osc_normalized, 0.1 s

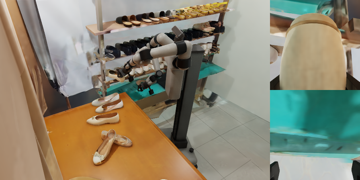R 214 -262 102, 40 -46 -79, 75 66 0, 79. L 413 -217 290, 46 -49 -74, 71 70 -3, 54. Camera 427 1343 1191, -8 -82 -56, -100 9 0

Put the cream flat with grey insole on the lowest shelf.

[0.000, 0.000, 0.000, 0.000, 0.000, 0.000, -0.76, 0.056, -0.052, -0.010, 0.002, 0.001, -0.005, 0.72]
